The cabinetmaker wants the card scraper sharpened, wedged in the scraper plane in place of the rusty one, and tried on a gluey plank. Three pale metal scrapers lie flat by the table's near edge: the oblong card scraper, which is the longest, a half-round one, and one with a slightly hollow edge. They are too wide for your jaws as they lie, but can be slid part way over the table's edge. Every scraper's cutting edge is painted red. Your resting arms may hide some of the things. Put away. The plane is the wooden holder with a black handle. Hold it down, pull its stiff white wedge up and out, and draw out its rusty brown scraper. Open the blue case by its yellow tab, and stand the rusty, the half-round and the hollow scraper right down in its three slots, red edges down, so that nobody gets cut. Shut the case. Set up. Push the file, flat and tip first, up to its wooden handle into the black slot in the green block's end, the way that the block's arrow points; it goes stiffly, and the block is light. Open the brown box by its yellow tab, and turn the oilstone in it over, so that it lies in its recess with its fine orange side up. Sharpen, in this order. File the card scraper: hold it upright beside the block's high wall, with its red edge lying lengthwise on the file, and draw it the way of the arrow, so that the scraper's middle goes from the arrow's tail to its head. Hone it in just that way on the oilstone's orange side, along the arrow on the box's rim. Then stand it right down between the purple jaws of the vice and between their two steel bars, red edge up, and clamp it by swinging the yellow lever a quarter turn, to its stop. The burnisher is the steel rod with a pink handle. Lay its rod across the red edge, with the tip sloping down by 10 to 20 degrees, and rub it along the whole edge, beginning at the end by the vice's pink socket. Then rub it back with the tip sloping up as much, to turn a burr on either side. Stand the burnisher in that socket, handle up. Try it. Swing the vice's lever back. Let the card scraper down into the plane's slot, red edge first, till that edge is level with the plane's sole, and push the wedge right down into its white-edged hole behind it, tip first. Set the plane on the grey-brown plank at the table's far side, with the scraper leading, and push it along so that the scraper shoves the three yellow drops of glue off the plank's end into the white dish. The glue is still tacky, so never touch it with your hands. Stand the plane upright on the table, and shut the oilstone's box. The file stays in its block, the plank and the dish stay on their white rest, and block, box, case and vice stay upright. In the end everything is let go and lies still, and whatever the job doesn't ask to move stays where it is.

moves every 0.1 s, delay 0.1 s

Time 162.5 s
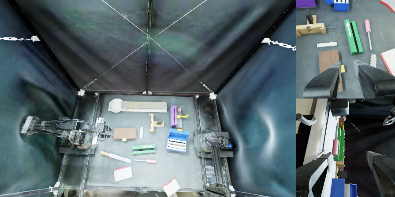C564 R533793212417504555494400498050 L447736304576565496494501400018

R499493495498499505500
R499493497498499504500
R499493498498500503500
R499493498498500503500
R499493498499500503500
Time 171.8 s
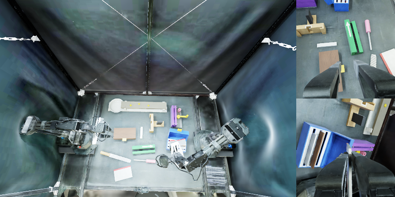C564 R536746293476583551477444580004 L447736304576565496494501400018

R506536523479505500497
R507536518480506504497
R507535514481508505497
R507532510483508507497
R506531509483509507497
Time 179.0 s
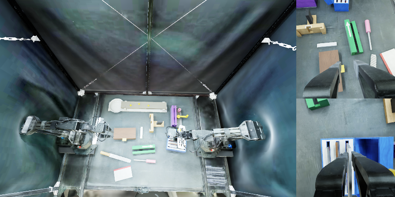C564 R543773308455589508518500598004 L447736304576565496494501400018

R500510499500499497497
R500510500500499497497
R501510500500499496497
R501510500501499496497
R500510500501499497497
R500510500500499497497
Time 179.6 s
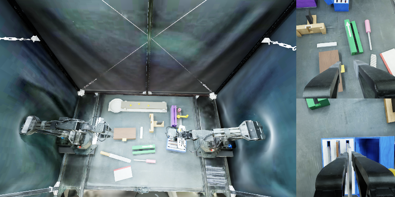C564 R543773308455589508518500598004 L447736304576565496494501400018

R500510500500499497497
R501510500500499496497
R501510500501499496497
R500510500501499497497
R500510500500499497497
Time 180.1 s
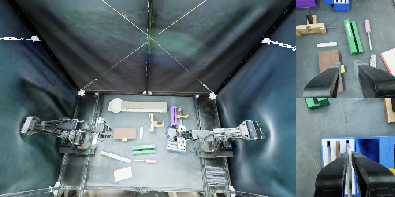C564 R543773308455589508518500598004 L447736304576565496494501400018

R500510499500499497497
R500510499500499497497
R501510500501499496497
R501510500500499496497
R501511500501499496497
R501511500501499496497
R502517500501499493497
R503523500500499491497
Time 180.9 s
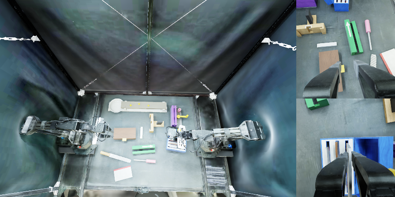C564 R543773308455589508518500598004 L447736304576565496494501400018

R503521499500499492497
R503520499500499493497
R503520500500499492497
R503521500501499492497
R502517500501499494497
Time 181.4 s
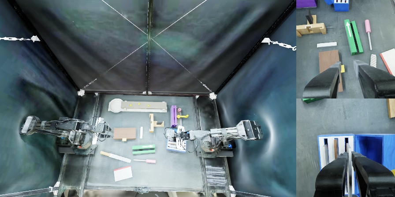C564 R544778308461592508518499598004 L447736304576565496494501400018

R502517500501499494497
R503518500500499493497
R503519500500499493497
R503519500500499493497
R503515500501498494497
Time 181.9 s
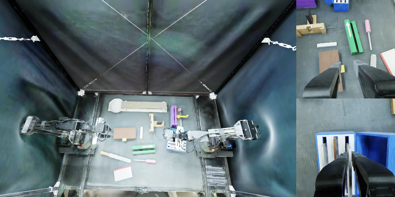C564 R545781308465593508518498598004 L447736304576565496494501400018

R502512500501498495497
R502511500500498496497
R502510500500499496497
R502510500500499496497
R501510500500499497497
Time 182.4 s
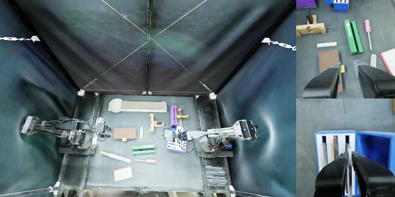C564 R545782308467594508517498598004 L447736304576565496494501400018

R501510500501499497497
R502510500500499496497
R502510500500499496497
R502510500500499496497
R502510500501499496497
R502509500501499497497
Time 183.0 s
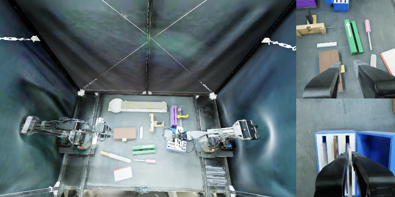C564 R545782308467594508517498598004 L447736304576565496494501400018

R502510500500499497497
R502510500500499496497
R502514500500499499497
R501518500500499501497
R501517500
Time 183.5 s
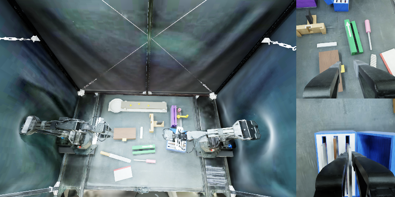C564 R545783308466594508517498598004 L447736304576565496494501400018

R502516500500499501497
R503517500500500501497
R503517500500500501497
R502517500500500502497
R502517500500499502497
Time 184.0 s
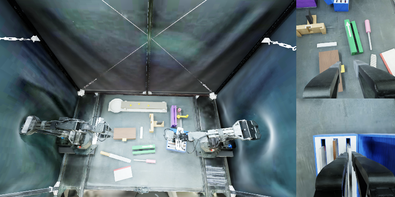C564 R544786308460591508518499598004 L447736304576565496494501400018

R502516500500499502497
R503514500
R502511500
R502510500
R503510500500500497497
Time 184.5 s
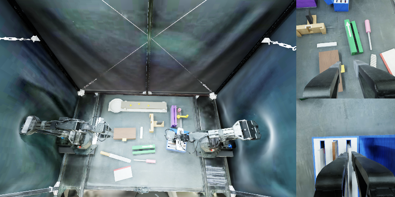C564 R544788308455589508518500598004 L447736304576565496494501400018

R503510500500500497497
R504510500500500497497
R504510499500499497497
R503510499500499497497
R503510499500499497497
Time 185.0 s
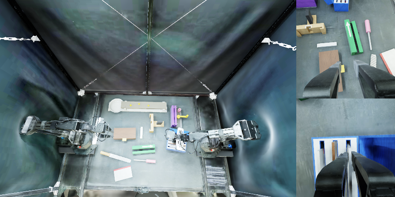C564 R544788308455589508518500598004 L447736304576565496494501400018

R503510500500499496497
R503510500500499496497
R503509500500500497497
R503510500500500497497
R503510500500500497497
R503510499500499497515
R503510500500499496515
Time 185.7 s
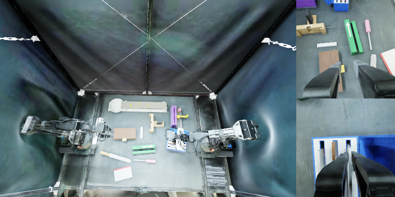C564 R544789308455589508518500598005 L447736304576565496494501400018

R503510500500499496511
R503510500500500496500
R503510500501500496500
R503510500501499497500
R502509500501499497500
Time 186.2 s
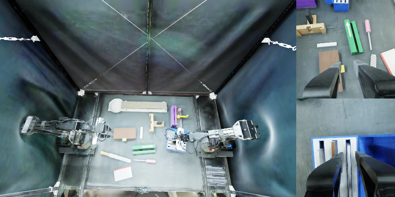C564 R544789308455589509519500598017 L447736304576565496494501400018

R503510499500499497500
R503510499500499496500
R505487499500499497500
R506463500500500499500
R503446504498506499500
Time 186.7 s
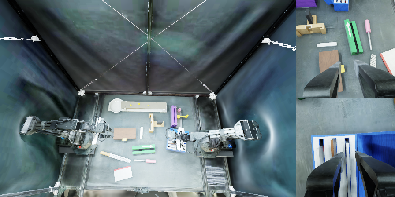C564 R545785308456589509519500598017 L447736304576565496494501400018

R501442510496512496500
R503451513494517493500
R505459515493519492500
R506474514492520492500
R506484514492520492500
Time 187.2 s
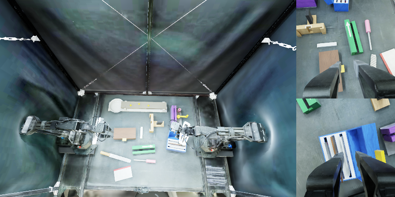C564 R548761312461591511540506592017 L447736304576565496494501400018

R504493515492520492500
R503497515492519492500
R503501515491519491500
R503504514491520491500
R502505514491520492500
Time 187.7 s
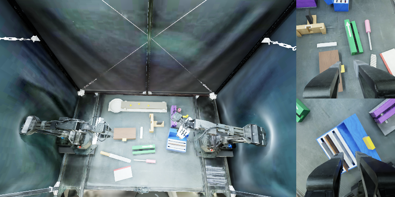C564 R552756318472596509567512574017 L447736304576565496494501400018

R502506514492519492500
R503506514492519492500
R503505514492520492500
R503506514491520492500
R503506514491519492500
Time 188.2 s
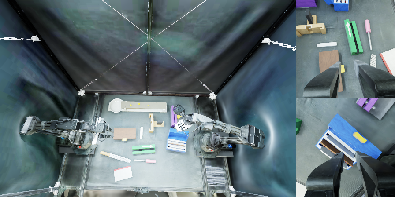C564 R555756323482598505587513547017 L447736304576565496494501400018

R503508514491519492500
R504508513491520493500
R504510513491520493500
R503512514491520493500
R503519514490519493500
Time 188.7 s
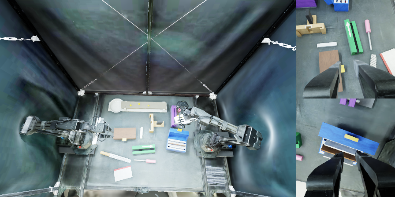C564 R559757328491600497598510516017 L447736304576565496494501400018

R503524513490519493500
R501520509493513494500
R502522506494508495500
R502524503495506495500
R503525503495506495500
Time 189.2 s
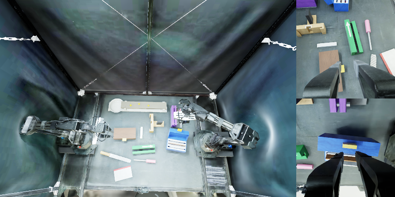C564 R560762332494599490600506493017 L447736304576565496494501400018

R503522502495505496500
R503520502496504496500
R503519502496504496500
R503519502496503496500
R503519502496503496500
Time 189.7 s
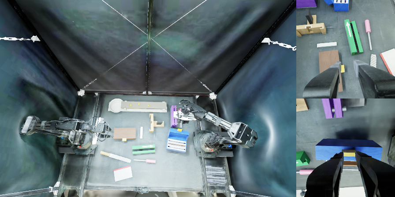C564 R560767333495599488599504486017 L447736304576565496494501400018

R503518501496503496500
R502515500496502497500
R502512500497501497500
R501511500497500497500
R501511500497500497500
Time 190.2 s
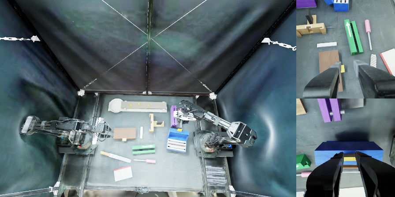C564 R561769333495599486598503482017 L447736304576565496494501400018

R502510500497500497500
R502510500498500497500
R502510499498499497500
R501510499498499497500
R501510499498499497500
R501510500498499497500
R501509500497500497500
R502509499497500497500
R502509499497499497500
R501510499498499497500
R501510500498499497483
R501509499497499497483
R502509499497499497493
R501509499497499497500
R501510500498499497500
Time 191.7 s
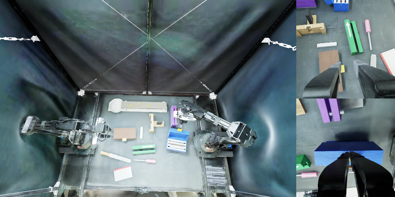C564 R561769333495599486598502482000 L447736304576565496494501400018

R501510500498499497500
R501509499498499497500
R501509499498499497500
R501509499497499497500
R501509499497500497500
R501516497497499497500
R500522495498499497500
R500527494498499497500
R499528492497499497500
R500529492497499497500
R500529492497499497500
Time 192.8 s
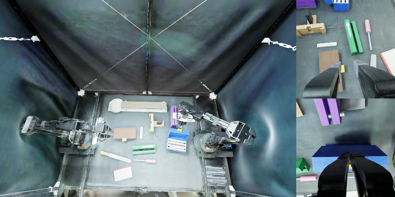C564 R560775332495599487598502482000 L447736304576565496494501400018

R501524493497499497500
R502519494497499497500
R502514495498499497500
R502512495498498497500
R501507493498498497500
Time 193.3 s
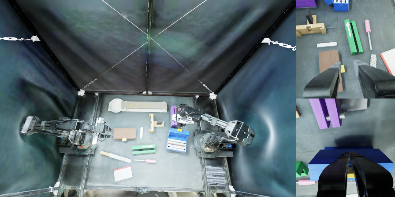C564 R560780331495599486598503481000 L447736304576565496494501400018

R501503490499499497500
R500499486501499497500
R500496484502498496500
R500496482502498496500
R499496482502498496500
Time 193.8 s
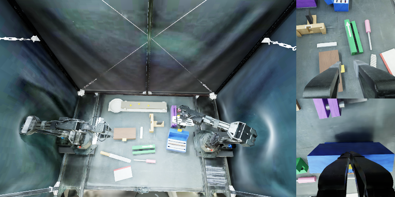C564 R559777326495599489598502481000 L447736304576565496494501400018

R498497481503498497500
R497497481503498497500
R497498481504498497500
R497499481504498496500
R496500480504497496500
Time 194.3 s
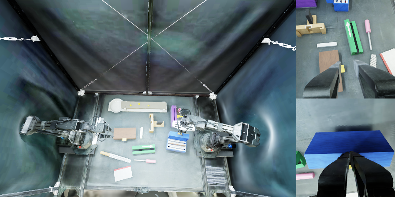C564 R559773318497600495598502480000 L447736304576565496494501400018

R496501481504497497500
R495502481505498497500
R496503481505498497500
R495505480505497496500
R495506481505498496500
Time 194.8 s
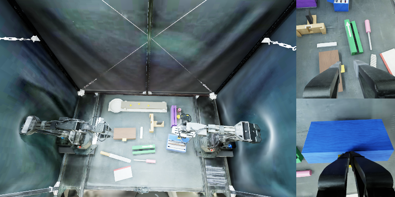C564 R558771310499600502598502481000 L447736304576565496494501400018

R495508481506498496500
R495510481506498496500
R495512481506497496500
R495513481506498496500
R495516482506498496500
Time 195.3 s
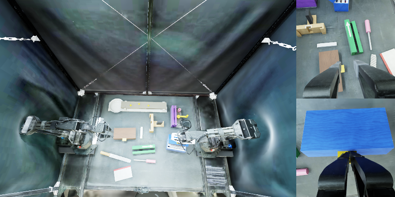C564 R556773301500599510598502480000 L447736304576565496494501400018

R495516483506498496500
R495518484506497496500
R495519485506497497500
R496521485506498497500
R497522486507498496500
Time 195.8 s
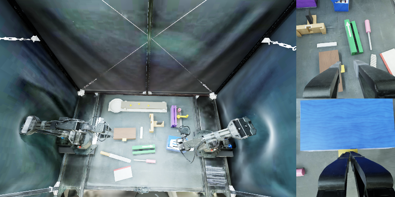C564 R555777294501598517598502481000 L447736304576565496494501400018

R499523489506498495500
R499521491505498496500
R499519494505498497500
R500515496504498496500
R501514498503498496500
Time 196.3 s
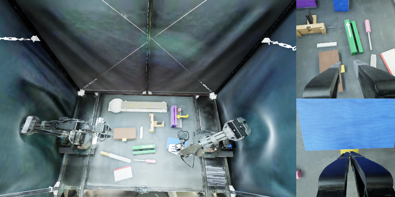C564 R553783290502597523598502481000 L447736304576565496494501400018

R501515498503498496500
R501515497503498497500
R502516497503498496500
R502516498503498496500
R503514500503498496500
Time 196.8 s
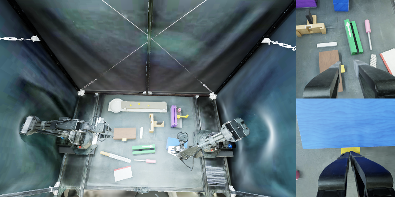C564 R553785288502597525598502481000 L447736304576565496494501400018

R504512501502498496500
R504510502502499496500
R505510501502499496500
R505510502502499496500
R505510502502498496500
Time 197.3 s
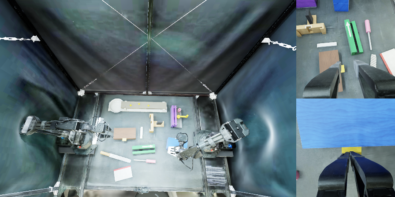C564 R552786288502597525598503481000 L447736304576565496494501400018

R505510502502498496500
R505510502502498496500
R505510502502498496500
R505510502502499496500
R505510502502498496500
R505510502502498496500
R505509502502499496500
R505509502502499496500
R506510502502499496500
R505509502502498496500
R503495500502498497540 L501514493499501504522
R501481498501498498540 L502527487498503507522
R498470496500498500530 L502538482498504510513
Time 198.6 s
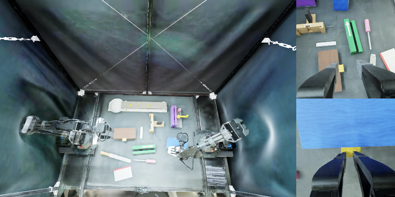C564 R553784288502597525598503481019 L447738303575566495493500400032

R497477495499498500511 L501531486499503508500
R493488495499493500500 L498531486499503509500
R489496494498489500500 L496534485499503510500
R487498494497486500500 L495540483500504511500
R489501496498490500500 L496531486500503508500
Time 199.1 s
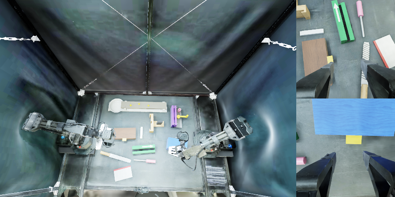C564 R550775286497598522599506489039 L447752296564576490488497401039

R488503497498490500500 L494529487500503508500
R486504497498488501500 L490533487501503509500
R484505498498487502500 L488538485501504511500
R488506499498490501500 L490530488501504508500
R488505498499490501500 L487529490502503508500
